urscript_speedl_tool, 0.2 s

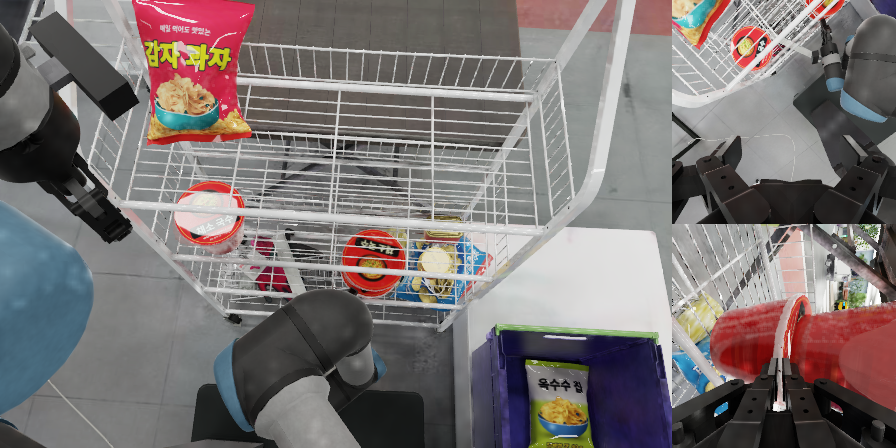R 33 1145 260, 53 34 78, 19 -94 28, 4. L -239 444 197, -3 100 -1, 71 1 -71, 85. Camera 756, 0 93 36, 100 0 0

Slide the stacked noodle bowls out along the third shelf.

speedl(in_tool([0.000, 0.000, 0.000, 0.00, 0.00, 0.00]), a=5) # right
rq_move(255) # right
speedl(in_tool([0.000, 0.000, 0.000, 0.00, 0.00, 0.00]), a=5) # left
rq_move(0) # left
